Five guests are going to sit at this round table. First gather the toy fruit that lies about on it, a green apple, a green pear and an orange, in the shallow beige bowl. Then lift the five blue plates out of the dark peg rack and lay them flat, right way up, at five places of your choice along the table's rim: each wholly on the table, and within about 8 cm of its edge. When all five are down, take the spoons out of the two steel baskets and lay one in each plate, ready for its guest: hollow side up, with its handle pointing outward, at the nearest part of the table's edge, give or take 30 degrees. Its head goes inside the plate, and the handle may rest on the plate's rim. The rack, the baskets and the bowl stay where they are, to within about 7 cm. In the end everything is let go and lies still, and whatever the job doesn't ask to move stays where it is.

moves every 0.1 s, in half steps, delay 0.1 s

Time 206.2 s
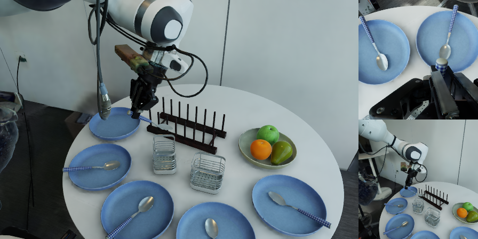C536 R465620412460588476448500585015e451509327

R435508560504526495490
R436510565506528496490
R430514573507530494490
R441512563505524498490
R439516566503524497490
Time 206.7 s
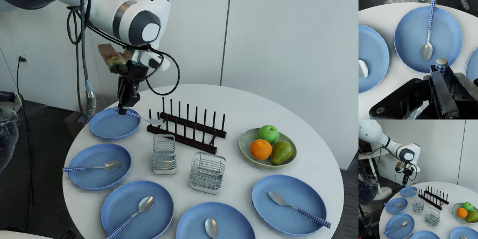C536 R453623421463592483457499590015e446509327

R439522573504526495490
R435528582505530493490
R445526573503526497490
R442528576503524497490
R443530585506526496490
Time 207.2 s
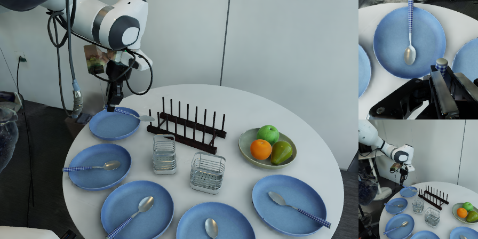C536 R442627429468594491467498594015e441511329

R436532595507528494490
R445528584503524497490
R443532585503524497490
R445536590503526497490
R440540597506528496490
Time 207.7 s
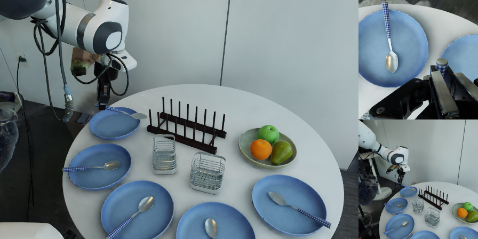C536 R432631440474596498477496597015e436516333

R449534585503524497490
R446540586504524495490
R448544589504524495490
R445548596505526493490e475586552
R457544582502522494490
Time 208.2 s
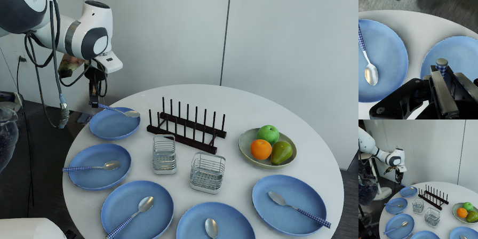C536 R423637451479598504488493599015e430523338

R459550583503522493490
R458556584504524491490
R453562591504526489490
R461554577503522493490
R464562576504520491490
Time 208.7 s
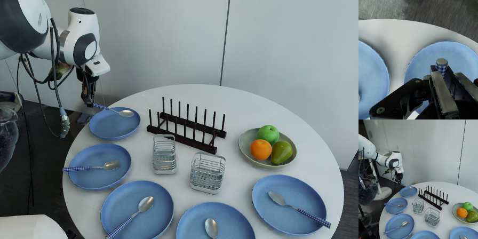C536 R414644461485598509498490600015e426534343

R467570577504522491490
R469576578504522491490
R471570568503518493490
R479572554502514494490
R486568540501510498490
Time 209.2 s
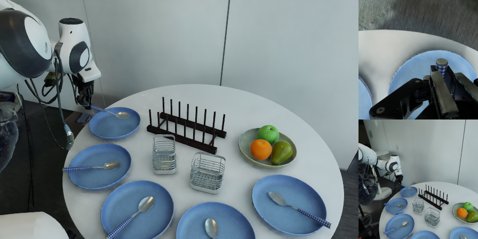C536 R410653469491599513506488599015e422547348

R491562529500508500490
R493554523500508500490
R494546521499508502490
R496540522499508502490
R496538520499508502490
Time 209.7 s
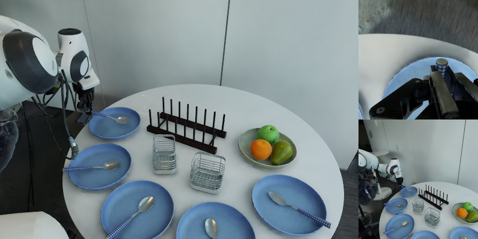C536 R408661472493599514507487599015e421556350

R497536518499508504490
R499538514499508504490
R497536514499506504490
R497530512499506504490
R497524512499506504490
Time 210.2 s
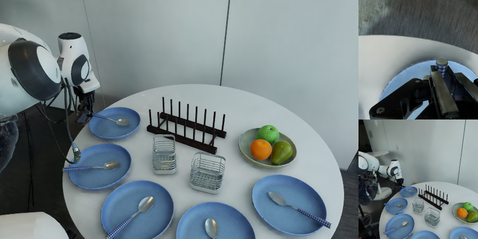C536 R408664473494599514507486599015e421560350

R498520510499508504490
R498518510499508504490
R498518510499508504490
R499518508499506504490
R498514510499504504490
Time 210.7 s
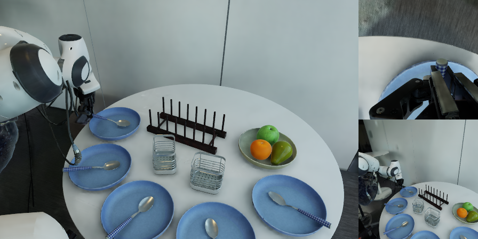C536 R409667473494599514509487599015e422562351

R494502510
R487488512
R483482510
R487484506
R493490502
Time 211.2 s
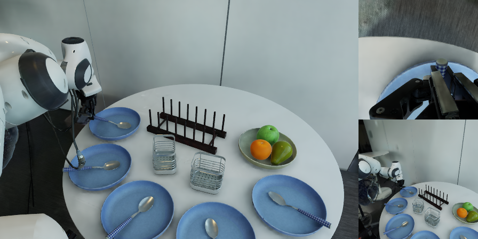C536 R408668474493599514510487599015e423566351

hold
hold
R501502496
R501502496
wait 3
R499498502499506497490
R499494508498510493490
R498494510498510493490
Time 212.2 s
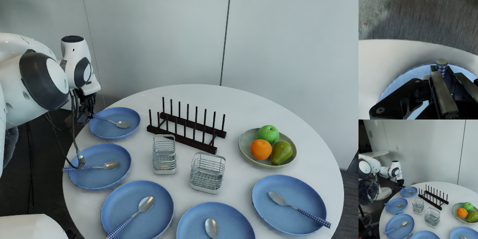C536 R407667474492599513512488599015e423566351

R499494513501506492490
R502498512503502493516
R503500510502502494516
R504480506502502494515
R506458502502500494507
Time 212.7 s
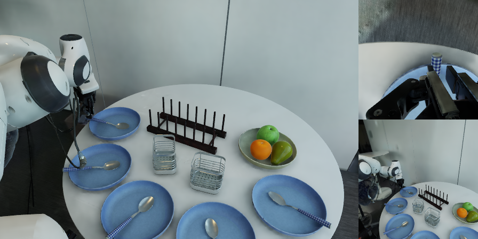C536 R407666475493599513514488598027e423567351

R511426494502500494540
R517396483500500496540
R525386475497500497540
R532388468497500497540
R527410463494498498535
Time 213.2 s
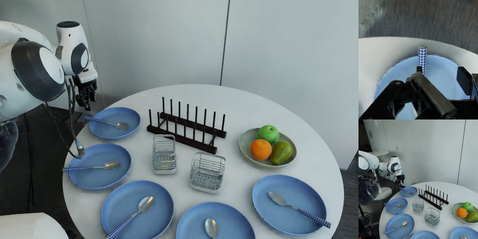C536 R409653478495599516515485598058e423560351

R519432462494498498526
R510460465494496498516
R505480470497496497506
R502492473497496497500
R503496475497496497500
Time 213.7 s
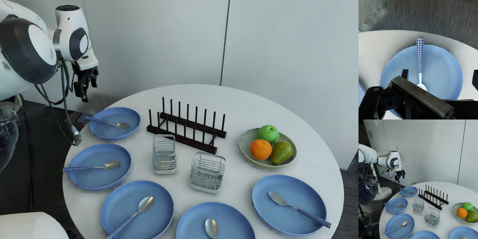C536 R412643475495599514516487598088e423550349

R504494480
R507490483
R506490485
R505498487
R506506490
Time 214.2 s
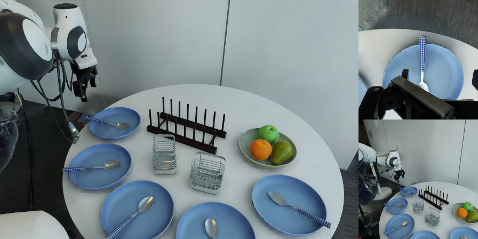C536 R412641474496599514514487598088e422548348

R505510493
R504510500
R501506503
R498502506
R498500506
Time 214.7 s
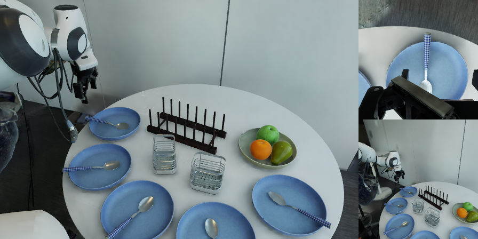C536 R413643472496599513514488598088e422546347

R498500506
R499500504
R499500504
R499500504
R499500504
R499500504
R499500504
R499500504
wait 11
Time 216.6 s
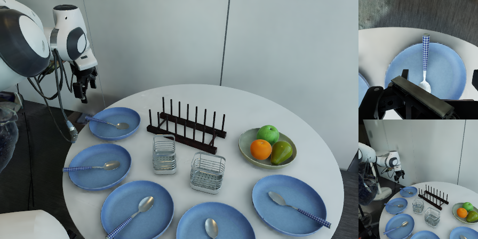C536 R412643473496599514514487598088e421547347

hold
hold
hold
hold
hold
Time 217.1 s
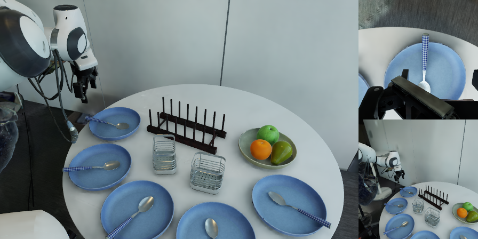C536 R412643473496599514514487598088e422547348

done
